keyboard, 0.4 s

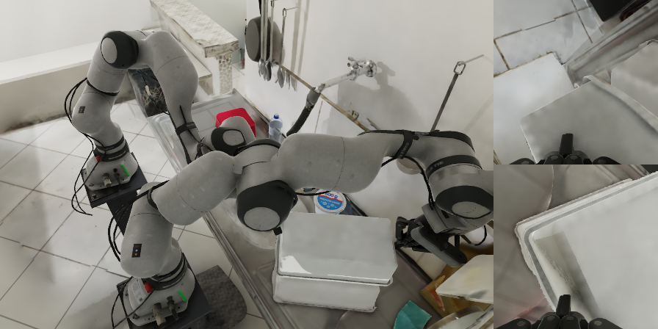R 405 788 466, -36 92 14, -80 -39 46, 0. L 82 792 517, 36 51 -78, 17 79 59, 0. Camera 1052, -1 71 70, 100 1 0

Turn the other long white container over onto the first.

R> a16 f12 s13 q1 j1 L> d1 f15 s10 q1
